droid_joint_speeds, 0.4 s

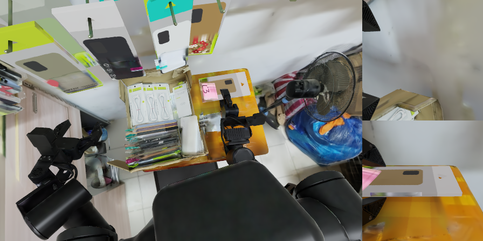R joints 22 -20 25 -121 -93 -38 -31, 411 -231 33, 83 -11 -55, -55 3 -84, 51. L joints 20 8 29 -153 -16 69 -56, 373 347 179, 79 -18 -59, -25 -97 -3, 103. Camera 164 23 813, 21 -4 -98, -20 -98 0

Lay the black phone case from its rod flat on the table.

[0.24, -0.07, 0.03, -0.34, 0.17, -0.08, -0.12, 0.50, 0.00, 0.00, 0.00, 0.00, 0.00, 0.00, 0.00, 0.00]
